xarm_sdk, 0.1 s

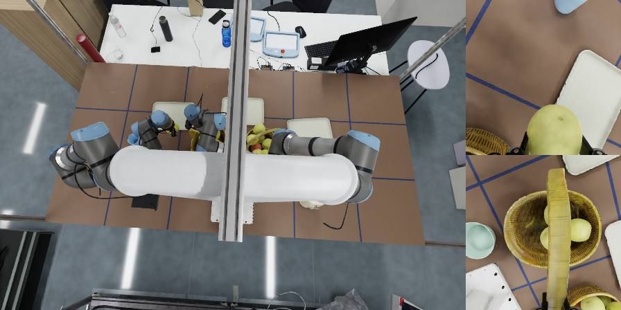R 326 132 263, -6 -25 -97, 93 -36 4, 21. L 422 399 163, 24 3 -97, 87 44 23, 67. Camera -171 -12 1587, 29 2 -96, 5 -100 0
right.set_servo_cartesian([326.4, 132.5, 263.1, 177.9, 15.0, 68.4])
right.set_gripper_position(201)
left.set_servo_cartesian([422.0, 399.3, 163.0, 166.6, 4.6, 116.0])
left.set_gripper_position(653)

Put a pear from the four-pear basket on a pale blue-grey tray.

right.set_servo_cartesian([326.7, 132.7, 263.3, 177.9, 14.9, 68.4])
right.set_gripper_position(4)
left.set_servo_cartesian([506.1, 456.7, 97.7, 170.9, -4.5, 108.5])
left.set_gripper_position(267)
